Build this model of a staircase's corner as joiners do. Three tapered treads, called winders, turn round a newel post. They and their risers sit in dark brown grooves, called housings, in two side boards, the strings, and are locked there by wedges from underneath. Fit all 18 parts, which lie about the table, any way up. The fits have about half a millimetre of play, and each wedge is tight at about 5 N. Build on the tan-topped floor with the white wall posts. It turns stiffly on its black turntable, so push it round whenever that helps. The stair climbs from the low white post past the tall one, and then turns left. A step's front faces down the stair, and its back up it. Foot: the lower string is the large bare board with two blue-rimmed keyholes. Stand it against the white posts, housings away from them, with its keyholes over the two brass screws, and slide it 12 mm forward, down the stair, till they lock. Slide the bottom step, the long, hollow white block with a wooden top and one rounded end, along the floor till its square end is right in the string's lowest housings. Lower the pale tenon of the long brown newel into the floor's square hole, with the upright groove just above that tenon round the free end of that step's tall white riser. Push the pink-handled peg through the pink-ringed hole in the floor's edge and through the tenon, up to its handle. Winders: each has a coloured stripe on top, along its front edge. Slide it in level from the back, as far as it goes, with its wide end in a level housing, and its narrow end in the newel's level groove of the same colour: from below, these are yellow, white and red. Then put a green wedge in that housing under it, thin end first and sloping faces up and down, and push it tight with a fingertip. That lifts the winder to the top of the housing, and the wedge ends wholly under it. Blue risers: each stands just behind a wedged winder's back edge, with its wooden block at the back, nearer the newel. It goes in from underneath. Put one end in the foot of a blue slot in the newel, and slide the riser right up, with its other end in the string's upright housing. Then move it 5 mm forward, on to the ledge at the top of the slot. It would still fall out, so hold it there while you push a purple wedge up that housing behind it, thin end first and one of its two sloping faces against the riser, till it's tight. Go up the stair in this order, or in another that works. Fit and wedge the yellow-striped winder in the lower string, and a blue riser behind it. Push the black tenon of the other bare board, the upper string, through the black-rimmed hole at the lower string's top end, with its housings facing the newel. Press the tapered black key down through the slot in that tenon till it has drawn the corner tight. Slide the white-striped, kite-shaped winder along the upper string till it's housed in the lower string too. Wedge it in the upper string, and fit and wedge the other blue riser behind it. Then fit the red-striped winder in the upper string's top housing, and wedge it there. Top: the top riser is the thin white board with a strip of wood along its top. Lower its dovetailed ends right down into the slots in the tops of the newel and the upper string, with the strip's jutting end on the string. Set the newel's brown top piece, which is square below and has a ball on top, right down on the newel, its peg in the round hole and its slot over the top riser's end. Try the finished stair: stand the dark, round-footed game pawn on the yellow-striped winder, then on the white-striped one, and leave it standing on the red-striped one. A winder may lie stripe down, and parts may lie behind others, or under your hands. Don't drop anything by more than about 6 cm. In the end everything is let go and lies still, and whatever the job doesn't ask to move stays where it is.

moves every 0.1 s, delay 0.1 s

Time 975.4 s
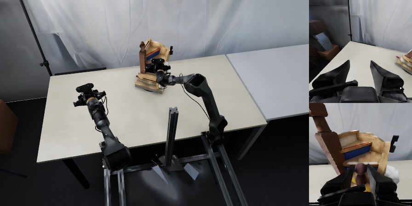C552 R501743524483523596598501517031 L408720436456543579588501548053

R501501501500500500488
R501501500500500500488
R501500501500500500488
R501491499
R500482498
R500470498
